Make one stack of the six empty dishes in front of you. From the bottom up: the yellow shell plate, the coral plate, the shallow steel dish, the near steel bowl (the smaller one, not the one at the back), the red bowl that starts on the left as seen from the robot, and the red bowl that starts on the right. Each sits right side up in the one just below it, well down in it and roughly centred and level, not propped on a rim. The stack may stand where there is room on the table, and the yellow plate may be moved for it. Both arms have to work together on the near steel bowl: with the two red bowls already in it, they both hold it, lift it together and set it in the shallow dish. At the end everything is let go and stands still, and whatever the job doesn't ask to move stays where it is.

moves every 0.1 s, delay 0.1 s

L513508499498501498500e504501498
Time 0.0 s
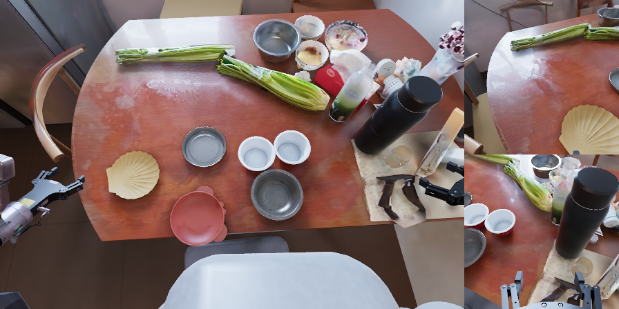C568 R613639295463559572589500546071e610631179 L395671304522560577596502471070e424653189

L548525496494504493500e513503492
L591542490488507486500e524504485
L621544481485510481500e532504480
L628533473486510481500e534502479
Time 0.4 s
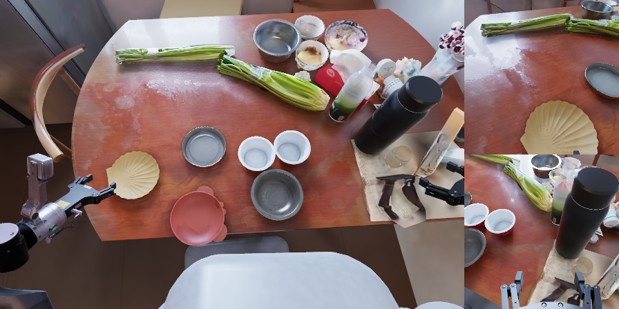C568 R613639295463559572589500546071e610631179 L420682301535565568593486466070e429654186

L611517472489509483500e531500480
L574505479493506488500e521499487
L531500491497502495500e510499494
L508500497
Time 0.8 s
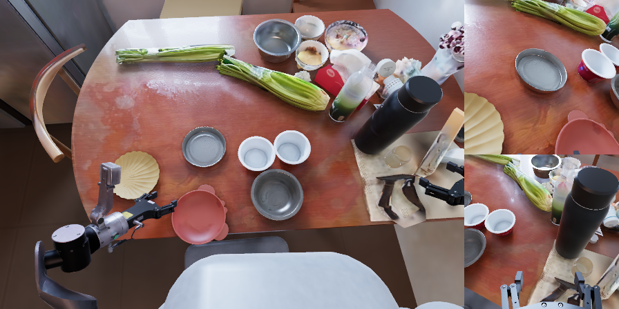C568 R613639295463559572589500546071e610631179 L456689292553565554584463461070e439654180

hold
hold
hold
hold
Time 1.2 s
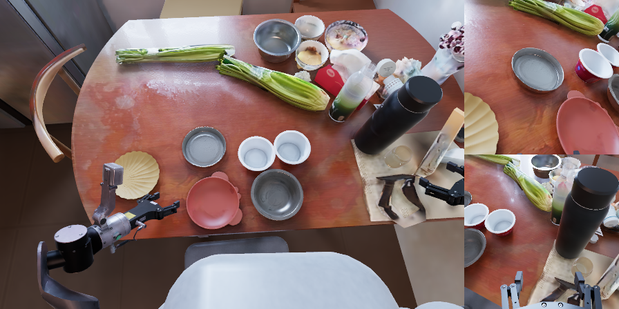C568 R613639295463559572589500546071e610631179 L457689291554565554584463461070e440654179

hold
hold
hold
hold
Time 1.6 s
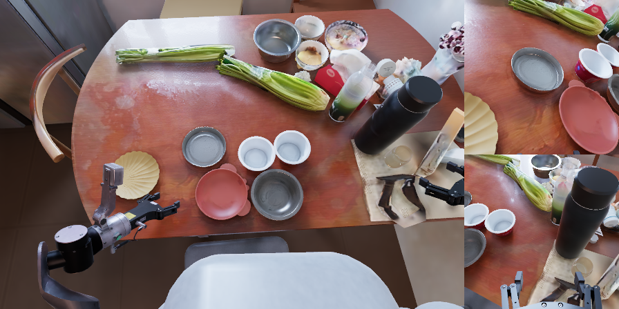C568 R613639295463559572589500546071e610631179 L458689291554565554584463461070e440654179

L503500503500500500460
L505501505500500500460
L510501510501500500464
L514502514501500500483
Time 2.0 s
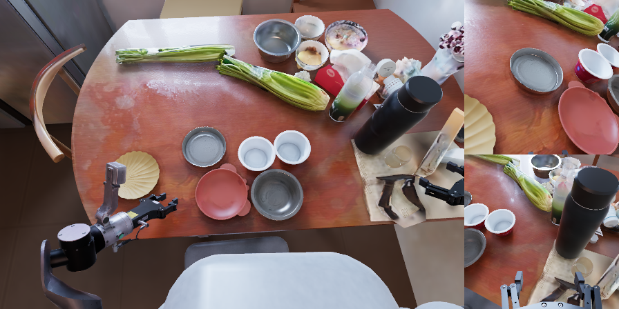C568 R613639295463559572589500546071e610631179 L459689292554565554584463461034e441655180

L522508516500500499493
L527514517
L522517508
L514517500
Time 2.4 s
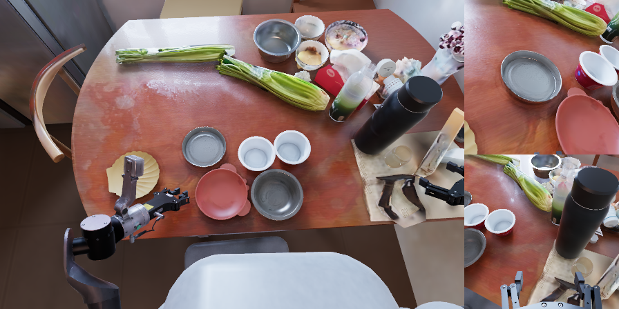C568 R613639295463559572589500546071e610631179 L467693298554565554584463461023e444658184

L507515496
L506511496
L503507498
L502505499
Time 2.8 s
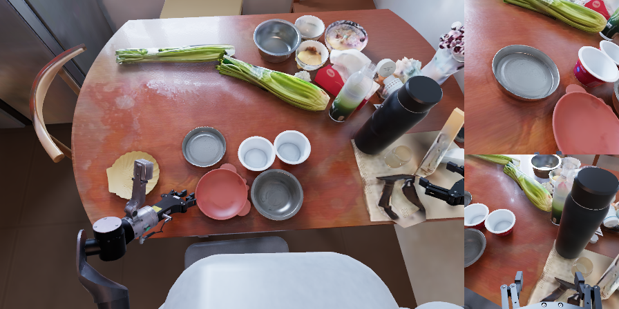C568 R613639295463559572589500546071e610631179 L471698297554564554584463461023e447658183

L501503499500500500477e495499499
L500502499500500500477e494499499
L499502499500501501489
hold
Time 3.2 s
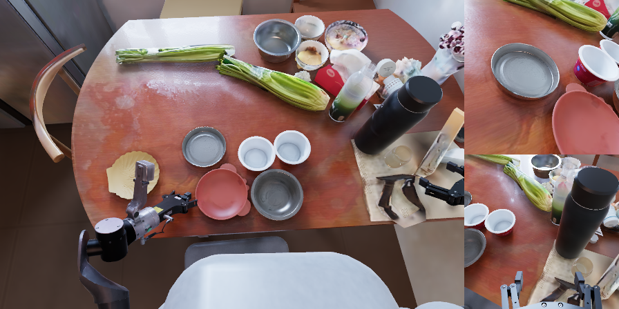C568 R613639295463559572589500546071e610631179 L471699297554564554584463461000e447658183

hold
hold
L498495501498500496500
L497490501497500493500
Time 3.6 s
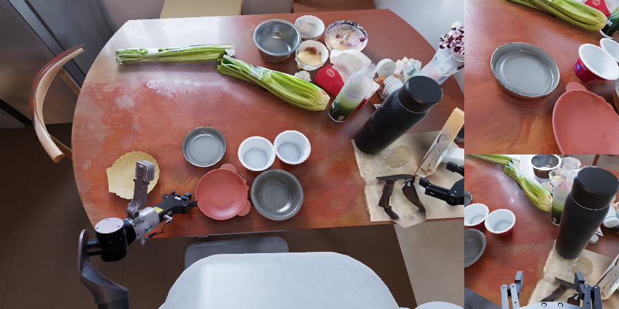C568 R613639295463559572589500546071e610631179 L471699296555564554583461460000e446658183

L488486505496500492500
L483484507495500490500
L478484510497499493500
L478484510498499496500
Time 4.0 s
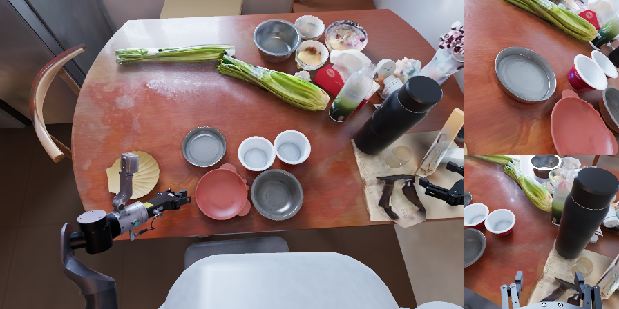C568 R613639295463559572589500546071e610631179 L468693298564560549577448463000e441659188

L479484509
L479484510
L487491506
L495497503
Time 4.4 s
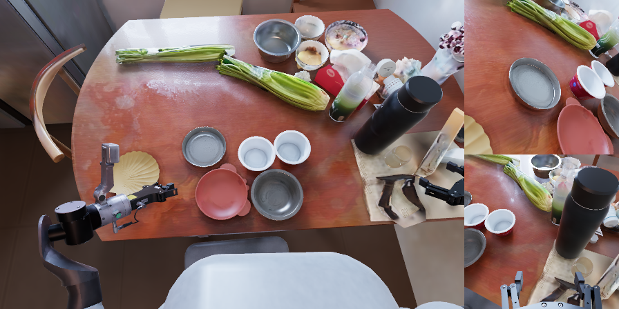C568 R613639295463559572589500546071e610631179 L460687301565559549576446464000e435659193

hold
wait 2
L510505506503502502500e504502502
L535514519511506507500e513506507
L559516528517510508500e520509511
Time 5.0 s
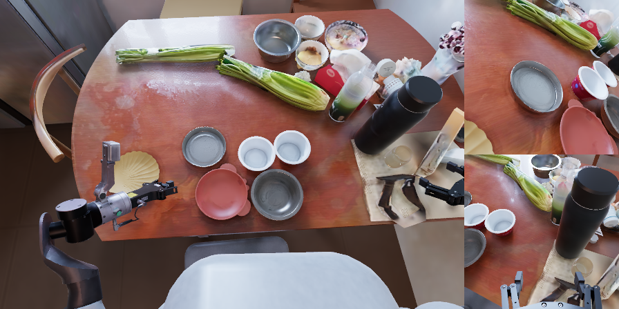C568 R613639295463559572589500546071e610631179 L462689304563559550577451460000e435660194

L556508523515509505500e517507510
L529501510507504501500e508504505
L508499502
hold
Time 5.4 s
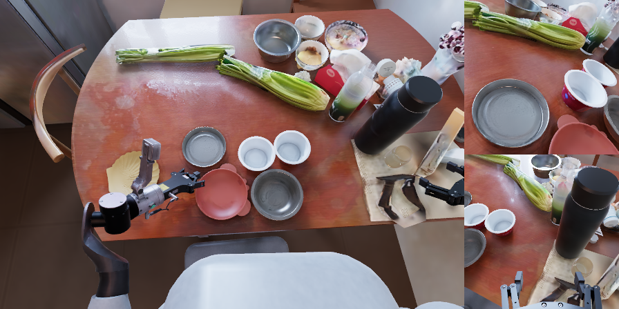C568 R613639295463559572589500546071e610631179 L478692311565555553576463446000e440662197

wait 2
L502502500500500500522
L503504500500500500522
L503505499500500500517
L502505499
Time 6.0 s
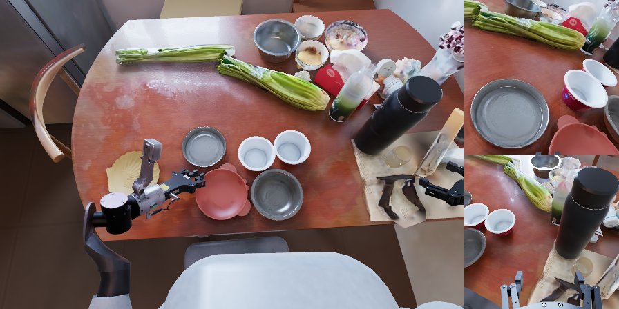C568 R613639295463559572589500546071e610631179 L479693311565554554576463446020e441662197

L504509496
L506514495
L507514494
L506511495
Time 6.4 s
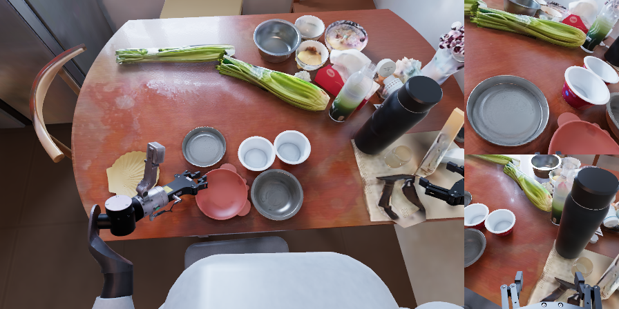C568 R613639295463559572589500546071e610631179 L480696310564554554576463446021e442662196

L504508496
L502506497
L501503498499500500479
L501502499499500500479
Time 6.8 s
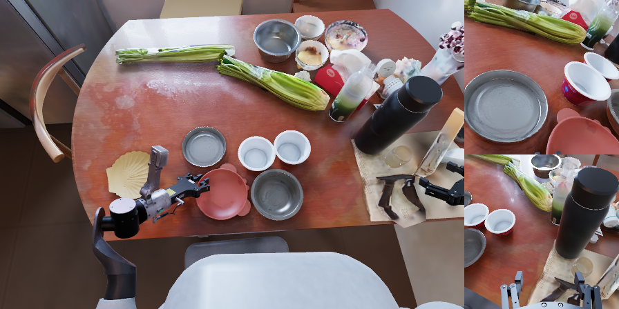C568 R613639295463559572589500546071e610631179 L481698309565554554576463446016e443662195

L501501499500500500489
L500502499500500500491
L500502499500500501491
L500502499499500501491
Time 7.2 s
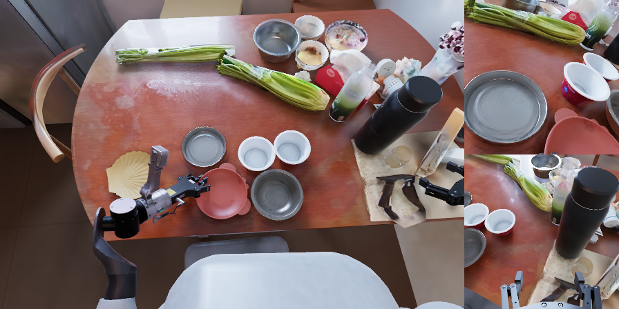C568 R613639295463559572589500546071e610631179 L482698309565554554576463446010e443662195

L498497499497500497491
L497492499495500494491
L488487503495500492491
L481483505495500491492
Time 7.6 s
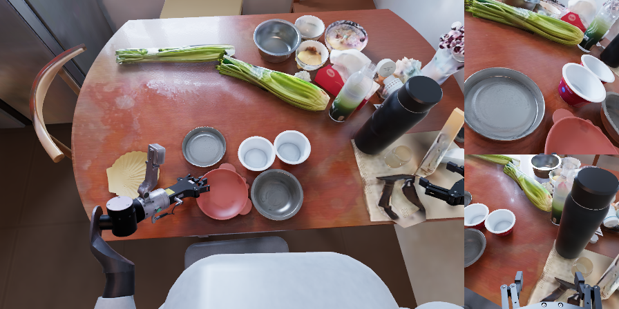C568 R613639295463559572589500546071e610631179 L481697308568553550573455448008e442662196

L476483507496499494494
L478481507498500496494
L479481506500500498494
L478482506
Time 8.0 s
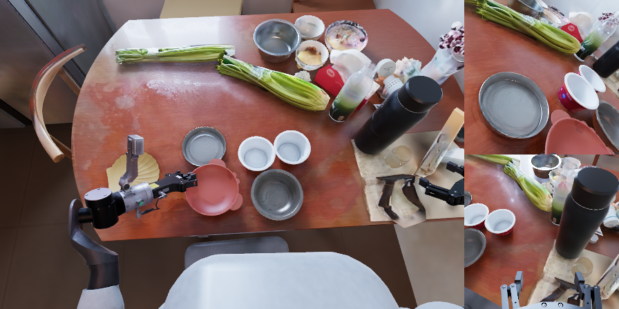C568 R613639295463559572589500546071e610631179 L473690310573550547569446452007e437662201

L487488504
L496494503
L501496501
L500496501
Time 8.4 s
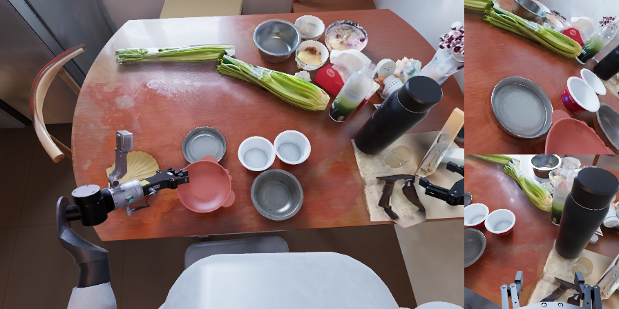C568 R613639295463559572589500546071e610631179 L469688311572550548569446452007e434662202

L500496501
L501496501
L500497501
hold
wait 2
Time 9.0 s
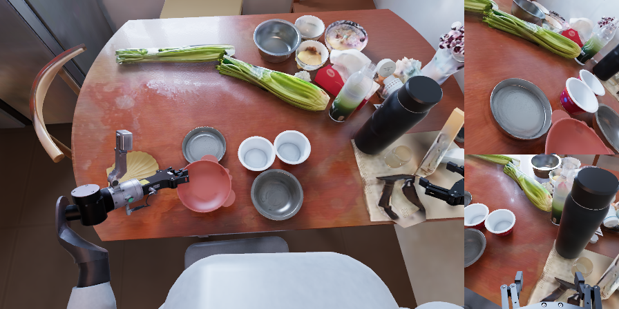C568 R613639295463559572589500546071e610631179 L469687311573549548569446451007e433662202

hold
L493500502
L486500503
L473502505
L466502506500500502494
L473502506e477491503
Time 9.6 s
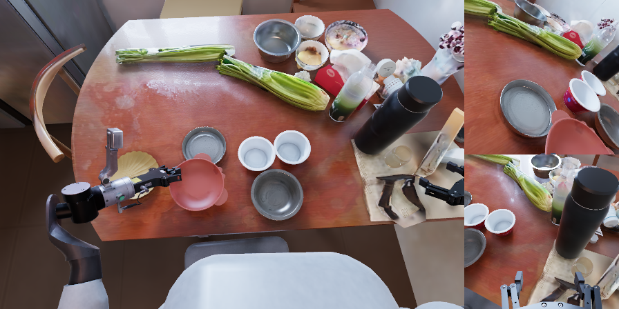C568 R613639295463559572589500546071e610631179 L462686313573549548568446451007e429660204

L474501506501499502494e476489503
L468503505
L466503505500500502494
L465502506501500502494
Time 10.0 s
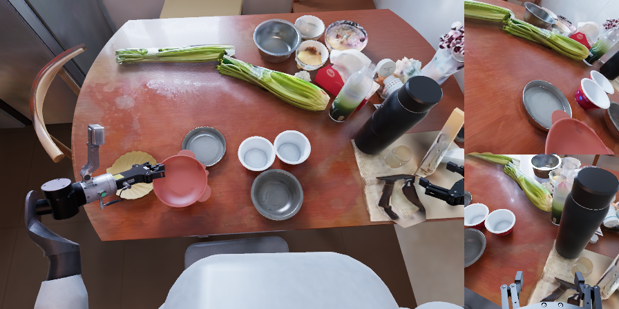C568 R613639295463559572589500546071e610631179 L450686315572550548570449450007e420656206

L464502507501499503494
L466502507e475483505
L466501506501500502494e473481506
L463505505500500503494
